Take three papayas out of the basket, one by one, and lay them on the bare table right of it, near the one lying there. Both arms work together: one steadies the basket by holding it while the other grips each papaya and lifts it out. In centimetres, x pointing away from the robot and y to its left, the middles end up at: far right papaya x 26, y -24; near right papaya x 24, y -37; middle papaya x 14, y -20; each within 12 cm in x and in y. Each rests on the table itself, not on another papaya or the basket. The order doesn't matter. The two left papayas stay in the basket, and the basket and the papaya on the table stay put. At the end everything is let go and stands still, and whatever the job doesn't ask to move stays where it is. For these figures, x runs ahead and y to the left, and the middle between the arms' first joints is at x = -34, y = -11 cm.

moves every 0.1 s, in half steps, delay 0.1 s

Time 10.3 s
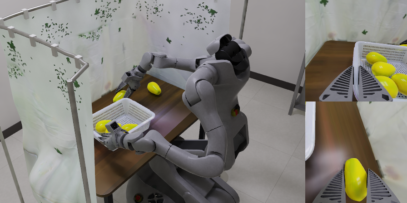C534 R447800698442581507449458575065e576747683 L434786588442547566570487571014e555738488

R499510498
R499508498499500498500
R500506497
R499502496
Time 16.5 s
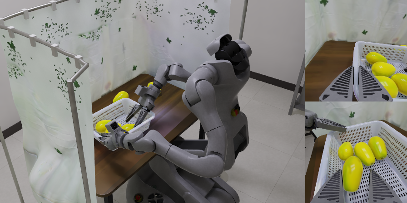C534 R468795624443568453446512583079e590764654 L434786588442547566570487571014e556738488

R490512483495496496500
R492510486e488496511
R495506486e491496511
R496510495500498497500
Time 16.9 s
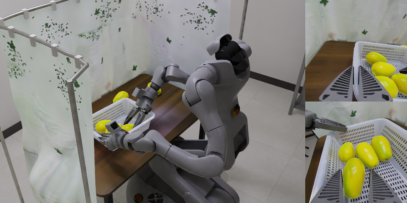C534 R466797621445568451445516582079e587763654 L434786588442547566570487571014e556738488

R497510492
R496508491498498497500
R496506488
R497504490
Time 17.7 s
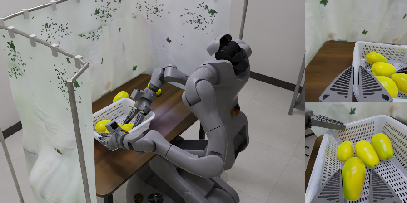C534 R465799620447568450445517582079e585763654 L434786588442547566570487571014e556738488

hold
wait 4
R500500500500500500494
R500500500500500500494
R500500500500500500488
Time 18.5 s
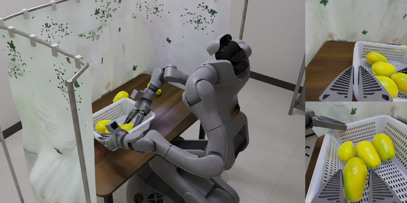C534 R465799620447568449444517581073e585763654 L434786588442547566570487571014e556738488

R500500500500500500488
R500500500500500500488
R500500500500500500488
R500500500500500500494
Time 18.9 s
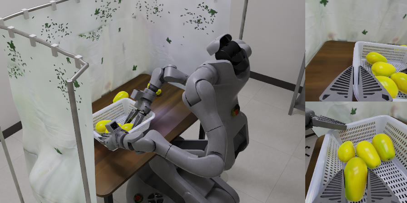C534 R465799620447568449444517581066e585763654 L434786588442547566570487571014e556738488

R500500500500500500494
R502472513502502503494
R504444526504504509504
R495428548511510519500
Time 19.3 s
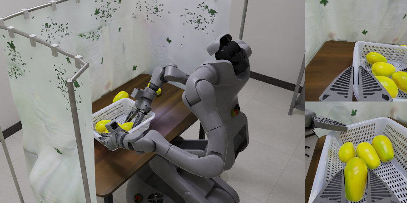C534 R465793621445567450444515582067e587763655 L434786588442547566570487571014e556738488

R486430562516514525500
R487436571517516527500
R488438578519518526500
R498444586517518520500
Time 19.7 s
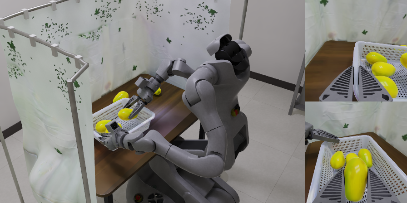C534 R462780633430561463451497587067e591764656 L434786588442547566570487571014e556738488

R505446592515516514500
R512460588513514508500
R515474578510514503500
R517480574508512501500
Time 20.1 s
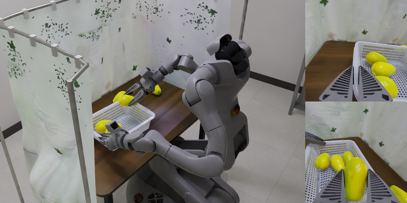C534 R463770650422558477461484591067e596763659 L434786588442547566570487571014e556738488

R511488546506508501500
R513498548504508499500e507500500
R518500566504510499500e511500502
R520502572504510499500
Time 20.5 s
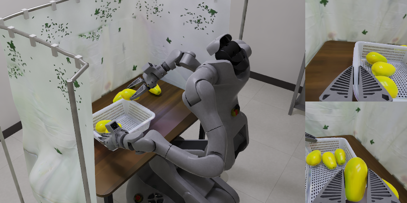C534 R466768662420558484467480592067e597763662 L434786588442547566570487571014e556738488

R513506545503506498500
R513516542503506498500
R518522561505508496500
R522528571505510496500
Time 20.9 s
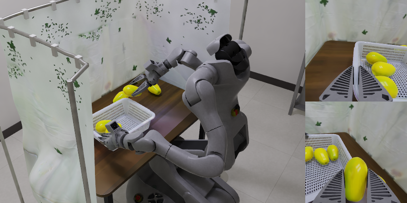C534 R469770674420559491472477593066e600763664 L434786588442547566570487571014e556738488

R515520541503506498500
R516526535502506496500
R517534554504508495500
R521540566504510495500
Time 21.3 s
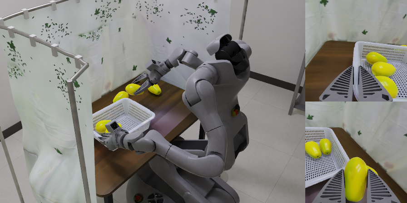C534 R471774684421561496476475594066e603763664 L434786588442547566570487571014e556738488

R514526539502506496500
R514528537502508496500
R518536551504510495500e507504490
R521544564505512494500
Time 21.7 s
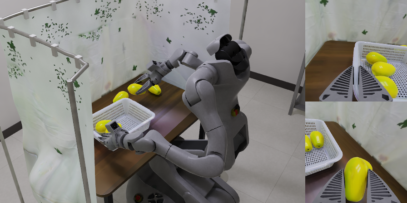C534 R474780694423563502481474595067e606763664 L434786588442547566570487571014e556738488

R514528537502506496500
R513530538502508493500
R516540553504512492500
R516542560504512492500
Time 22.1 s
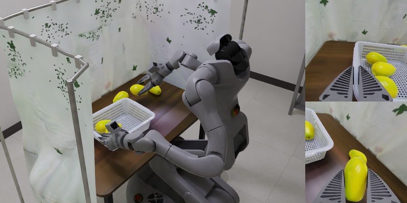C534 R477788702426567508486473595066e606763663 L434786588442547566570487571014e556738488

R512528541504508495500
R508524531504506495500
R507528527502506496500
R506528522503506498500e495506479
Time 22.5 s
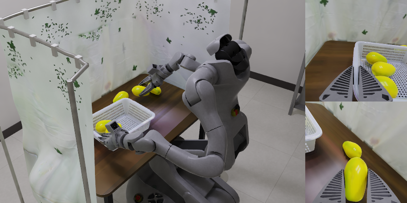C534 R478794709429569512489472595066e606763663 L434786588442547566570487571014e556738488

R506524518e496508478
R507522510499502498500
R507518510
R505514511500504497500
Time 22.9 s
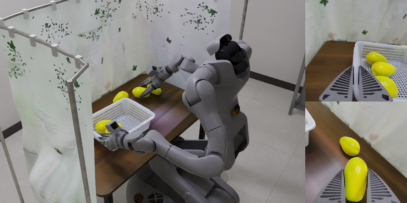C534 R479798711430570514490471595066e606764661 L434786588442547566570487571014e556738488

R505512511
R504510509
R503508510
R503508510502502499500
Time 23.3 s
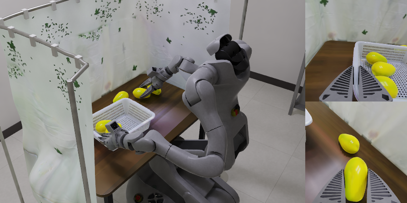C534 R479800712430570515491471595066e605764660 L434786588442547566570487571014e556738488

R503508508e495504486
R504504505e495504486
hold
R505502504
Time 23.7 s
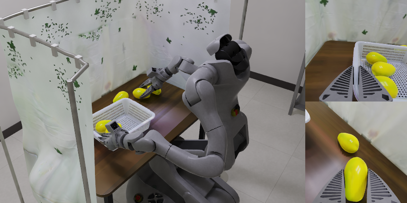C534 R479800712431570515491470595066e605764659 L434786588442547566570487571014e556738488

R504502505
R504502505
R502502503
hold
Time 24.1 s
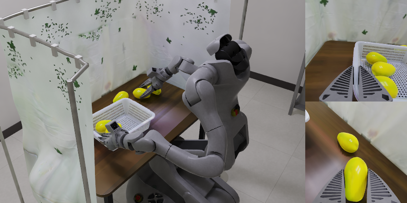C534 R479801713431571516491470595066e605764659 L434786588442547566570487571014e556738488

hold
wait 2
R500500500500500500514
R500498500500500500510
R512474486501498502505
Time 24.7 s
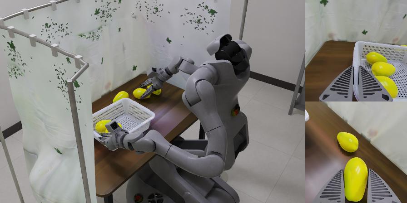C534 R479801713431571516491470595076e606764659 L434786588442547566570487571014e556738488

R524452472502496503500
R516436444502488506500
R500430421501482509500
R483432409504480512500
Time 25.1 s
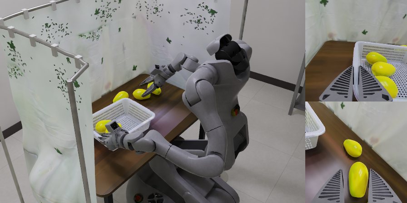C534 R481788703426567511486468594076e609764659 L434786588442547566570487571014e556738488

R474438400504478512500
R476450413503480508500
R480460428503484508500
R478462439503488508500
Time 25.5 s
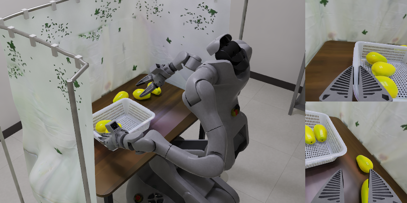C534 R477778685421562502475465590076e611764658 L434786588442547566570487571014e556738488

R485474456504492505500
R484476455502492503500
R480476443502488503500
R477472435504486505500
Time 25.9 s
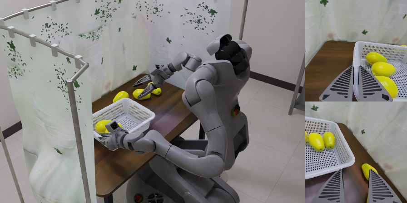C534 R474774674420560497469463588076e609764658 L434786588442547566570487571014e556738488

R485480456502492503500
R484488455504492502500
R481494440504490502500
R477494435505490504500
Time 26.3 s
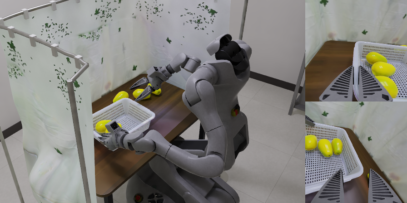C534 R471772664419559493464461585076e607764659 L434786588442547566570487571014e556738488

R483492456504494502500
R483498456503494500500
R479508444504492499500
R476514436504490499500
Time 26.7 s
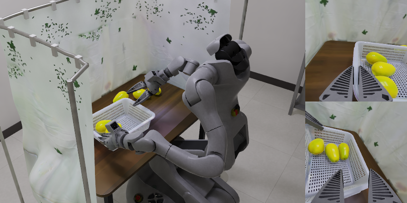C534 R467773650420559489458458581076e604765657 L434786588442547566570487571014e556738488

R482506459503494500500
R482508459503494500500e486504478
R480516445504494499500e482504471
R479520431504490499500
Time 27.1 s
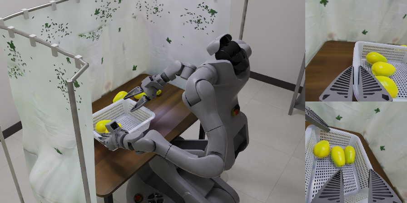C534 R464776642421560487455456578076e602765655 L434786588442547566570487571014e556738488

R483512453504494499500
R484508465504496499500
R485506466503496498500
R486506471e482502476
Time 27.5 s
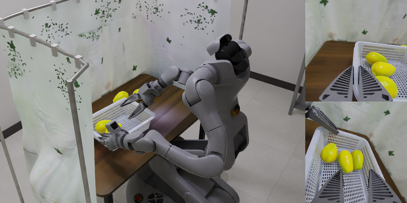C534 R461780630422561485450455574076e598765651 L434786588442547566570487571014e556738488

R488504477502498499500e488502474
R495508469502496499500
R497506475
R495502484500496500500
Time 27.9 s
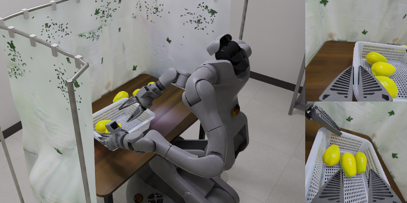C534 R459781627423562485449454573076e596766648 L434786588442547566570487571014e556738488

R493500488
R493500488e494500485
R495500489502498499500e494500482
R498504487
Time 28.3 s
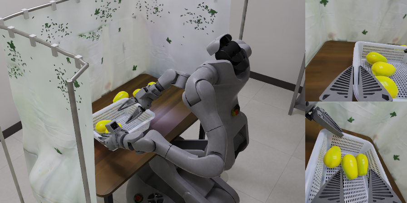C534 R458781624423562484448454572076e595766646 L434786588442547566570487571014e556738488

R498502487
R499502488
R501502494
hold
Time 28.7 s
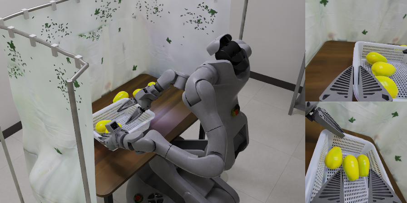C534 R458782623424563484447454572076e594766645 L434786588442547566570487571014e556738488

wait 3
R489528495505496496494
R480554493507494492494
R479544491505494494493
R477532492502496496500
